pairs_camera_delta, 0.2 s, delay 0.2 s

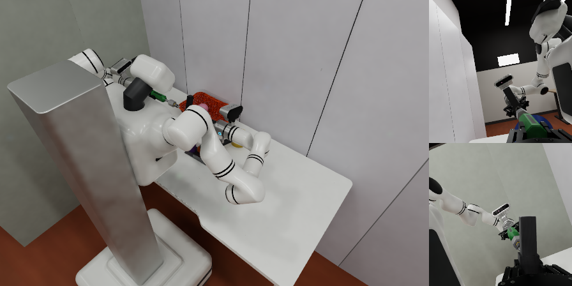R -105 -116 1110, -80 -39 45, 57 -30 76, 28. L -249 -205 1182, 78 37 -51, -60 68 -42, 28. Camera 1027, 0 -70 -72

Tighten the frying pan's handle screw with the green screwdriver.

R: position x=+1 y=-6 z=-3 rotation rx=+1.0 ry=-0.8 rz=+1.5 grip=-28 | L: position x=+0 y=+0 z=+0 grip=-27
